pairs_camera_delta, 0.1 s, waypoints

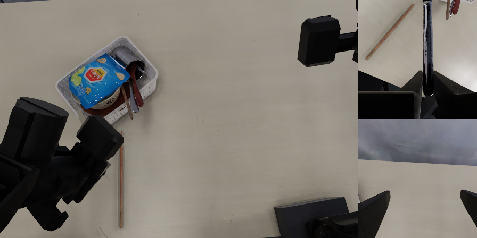R 250 -155 475, -14 -56 82, 98 -17 5, 86. L -131 85 521, 36 3 93, 60 -77 -20, 9. Camera 769, 0 -26 -96

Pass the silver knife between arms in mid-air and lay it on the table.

R: position x=+0 y=+0 z=+0 | L: position x=+24 y=-8 z=+16 rotation rx=+7.1 ry=-4.8 rz=+16.3 grip=-9
